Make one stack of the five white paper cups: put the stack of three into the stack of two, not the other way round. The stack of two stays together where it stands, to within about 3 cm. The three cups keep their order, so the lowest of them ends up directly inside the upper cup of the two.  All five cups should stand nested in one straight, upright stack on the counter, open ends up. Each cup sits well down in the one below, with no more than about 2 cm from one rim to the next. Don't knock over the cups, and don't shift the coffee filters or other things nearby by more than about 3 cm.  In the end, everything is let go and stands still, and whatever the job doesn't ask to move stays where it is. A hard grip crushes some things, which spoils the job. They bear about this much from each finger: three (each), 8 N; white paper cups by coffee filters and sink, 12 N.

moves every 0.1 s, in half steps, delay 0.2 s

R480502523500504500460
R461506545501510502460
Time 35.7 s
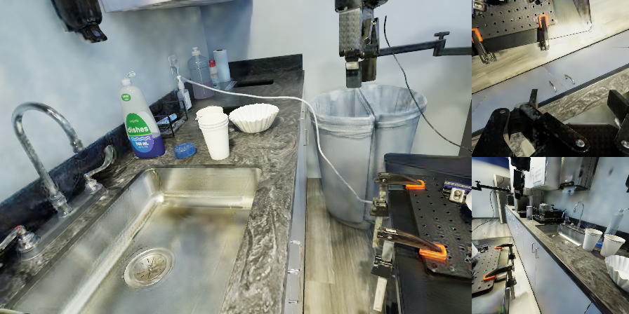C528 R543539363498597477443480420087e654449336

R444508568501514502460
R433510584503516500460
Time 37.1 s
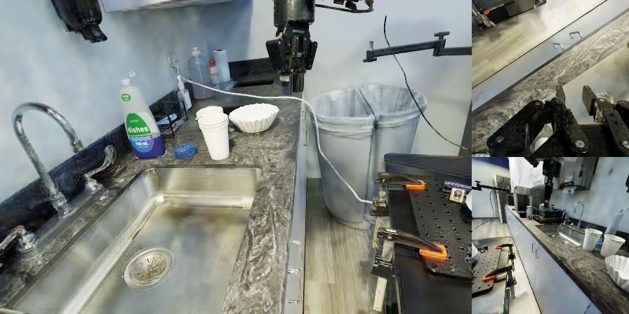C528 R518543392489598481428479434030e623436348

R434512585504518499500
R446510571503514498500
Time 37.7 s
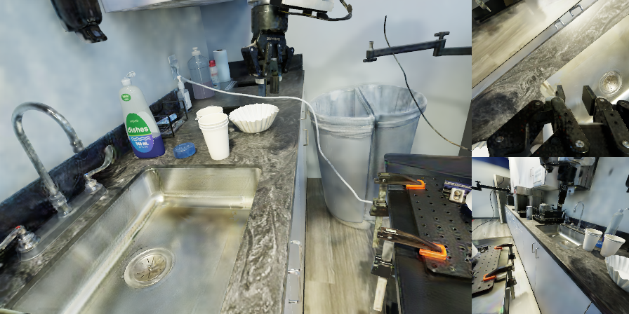C528 R507546405487598484422480441030e609436356

R443516574502514499500
R438518577503516500500
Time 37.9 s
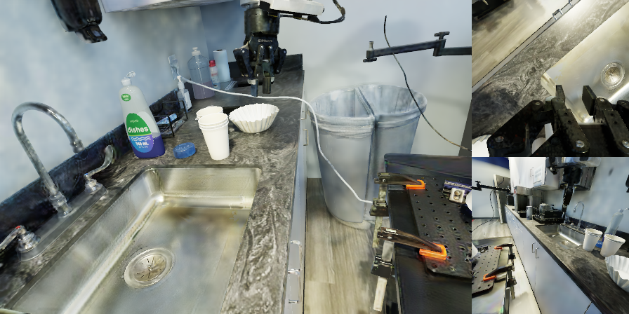C528 R503547410486598485420480443030e605436359

R430518583503518500500
R442514569503514500500
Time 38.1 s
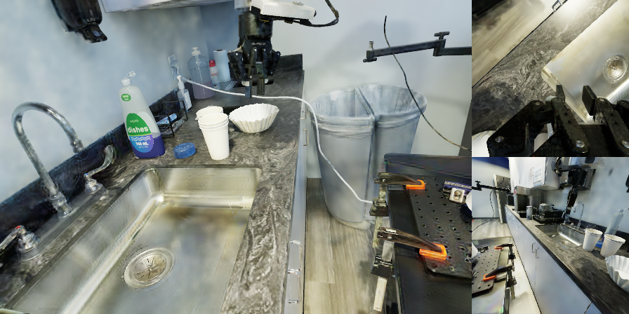C528 R500548414486598486419481445030e600437361

R441518570503516500500
R436520574501516502500
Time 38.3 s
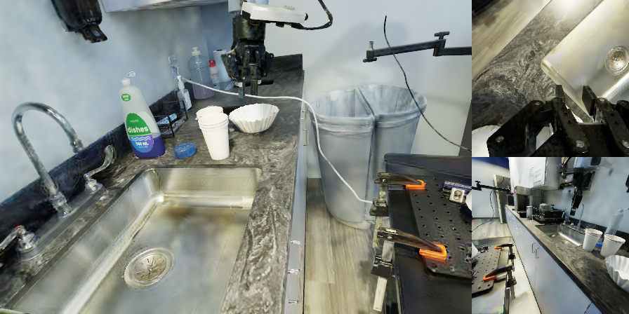C528 R496549419485598487417481448030e596438364

R434522578501518502500
R442518569501514502500
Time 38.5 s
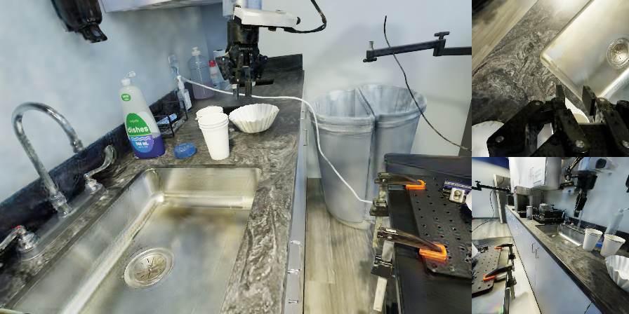C528 R493551423485598489415481450030e592440366

R445520562501514502500
R451520555500512503500
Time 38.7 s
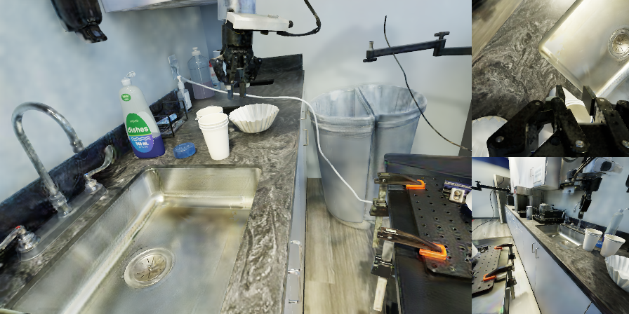C528 R489552427484598490414481453030e588441369

R455516550500512503500
R460514543500512503500
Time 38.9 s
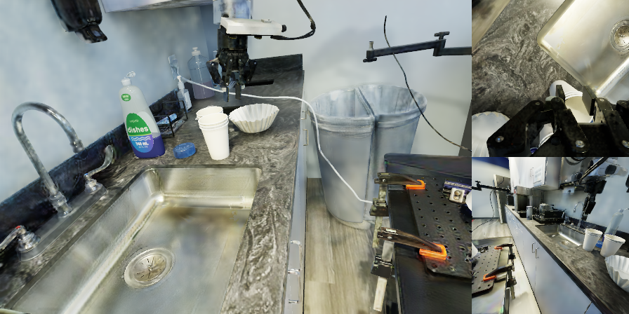C528 R486554431484598491413482455030e585443371

R465510537500510503500
R469508531500510503500
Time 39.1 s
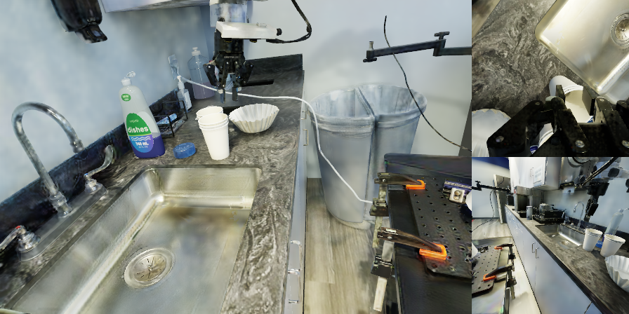C528 R484555433484598491412482456030e582444373

R472506529500508503500
R475504527500508503500
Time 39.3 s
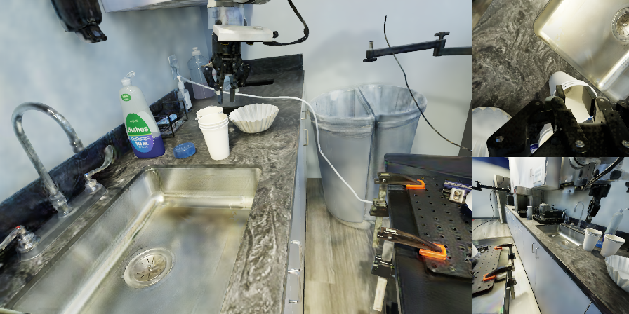C528 R482556435484598492411482458030e580445374

R475504527500508503500
R477504525498508504500
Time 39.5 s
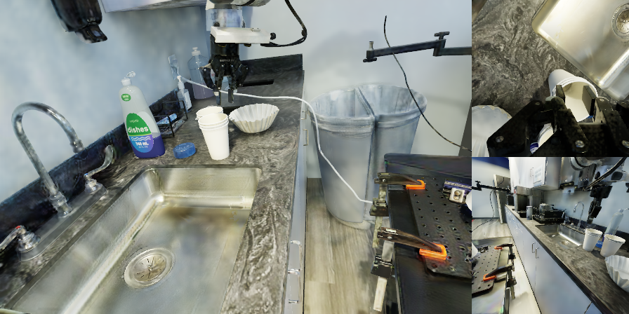C528 R481557436484598492411482458030e580446374

R480504523498506504500
R483502518497506502500
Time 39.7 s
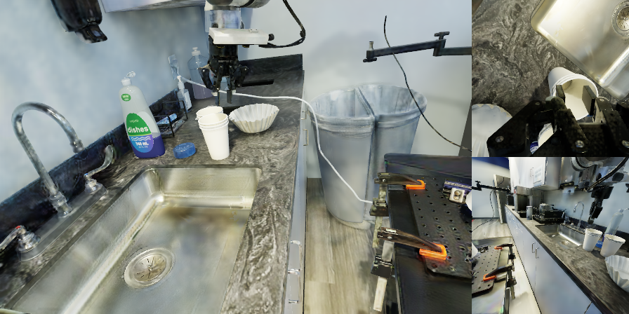C528 R480557437483598492411482459030e578447375

R487500515
R488498511
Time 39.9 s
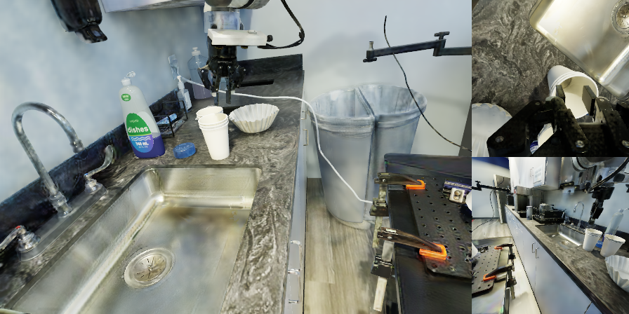C528 R480558438483598492410481460030e578447376

R490496510
R492496509
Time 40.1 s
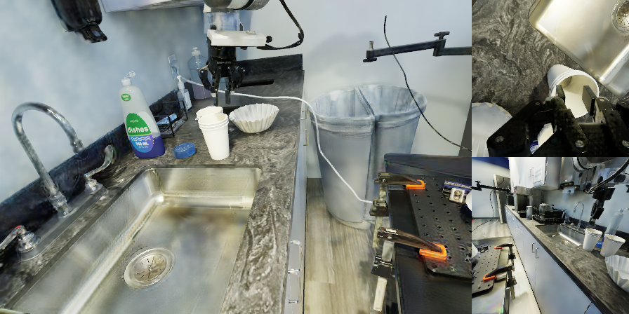C528 R479558439483598492410481460030e577448376

R493496508
R497498502
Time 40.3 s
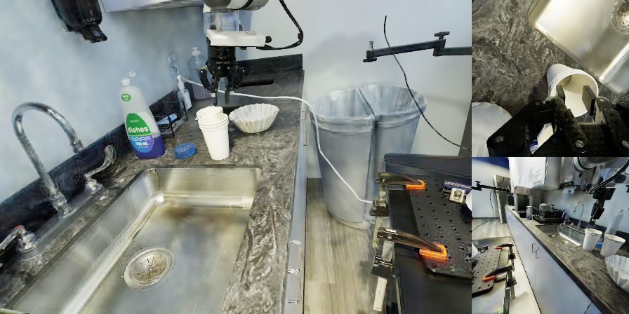C528 R479558439482598492410481461030e577448376

hold
hold
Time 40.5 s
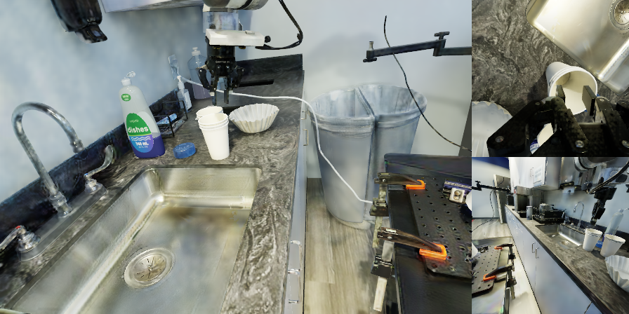C528 R478558440482598492410480462030e577448376

hold
hold
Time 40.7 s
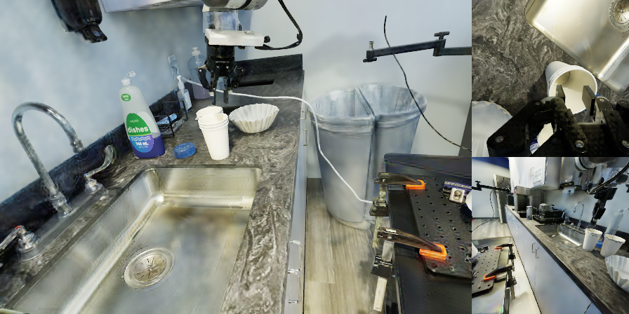C528 R478558440482598492410480462030e577448376

hold
hold
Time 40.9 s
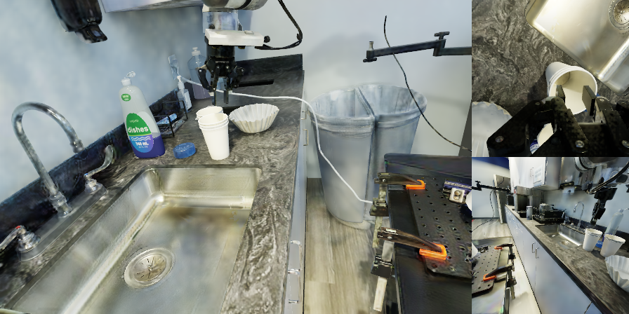C528 R478558440482598492410480462030e576448376

R512508519
R524516537
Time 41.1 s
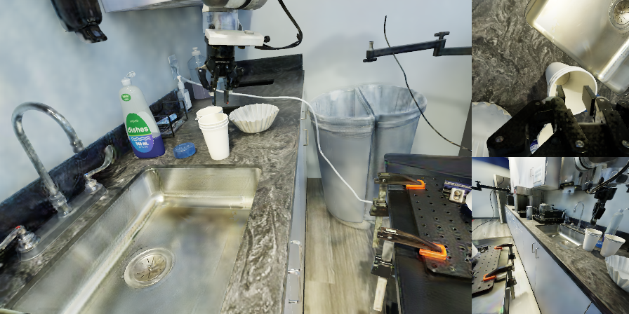C528 R478558440482598492410480462030e576448377

R525536546
R522552549
R509564536
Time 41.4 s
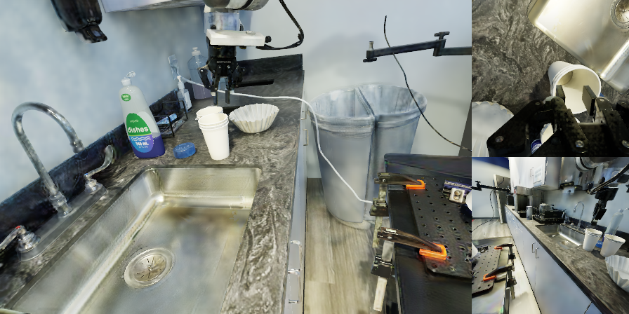C528 R481559443483598492409481463030e576449378

R495564524504496502500
R488558514505496504500
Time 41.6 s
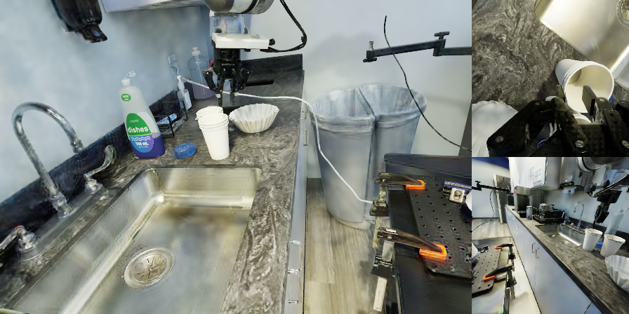C528 R483563445483598490409481464030e575450379

R486540508505496504500
R485530504504494505500
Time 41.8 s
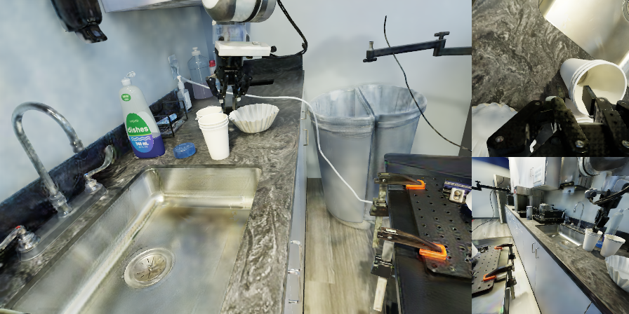C528 R483568447484598491409481464030e574452381

R484524502504494505500
R483520501504496505500
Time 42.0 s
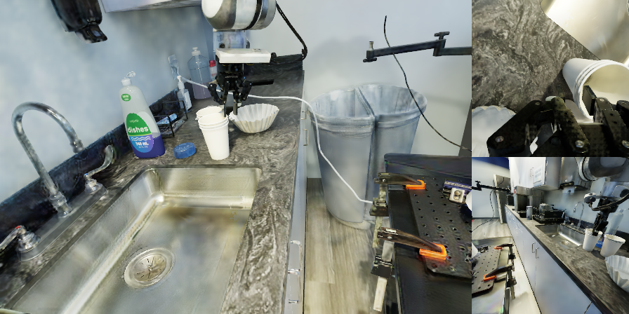C528 R483571447484598491409482464030e572453382

R484522502504496505500
R486522501504496505500
